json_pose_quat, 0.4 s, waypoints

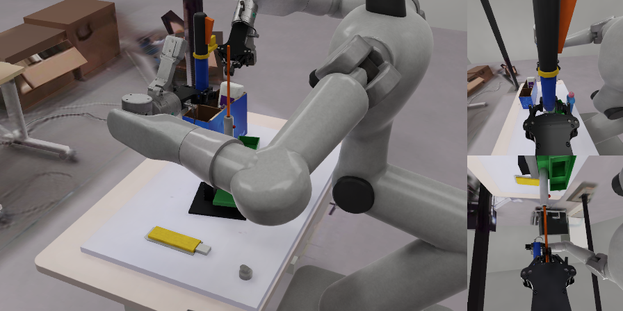R 354 34 412, -13 84 -53, -99 -16 -1, 6. L 375 144 400, -3 -98 -17, -100 4 0, 29. Camera -165 1132 935, 35 -76 -54, -91 -42 0
{"right": {"position": [0.354, 0.034, 0.412], "rotation": [0.317, -0.668, 0.565, 0.366], "gripper": 0.006}, "left": {"position": [0.375, 0.144, 0.400], "rotation": [0.463, 0.531, -0.551, 0.448], "gripper": 0.029}}

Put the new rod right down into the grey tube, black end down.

{"right": {"position": [0.353, 0.039, 0.335], "rotation": [0.314, -0.667, 0.566, 0.369], "gripper": 0.000}, "left": {"position": [0.375, 0.143, 0.400], "rotation": [0.464, 0.530, -0.550, 0.448], "gripper": 0.000}}
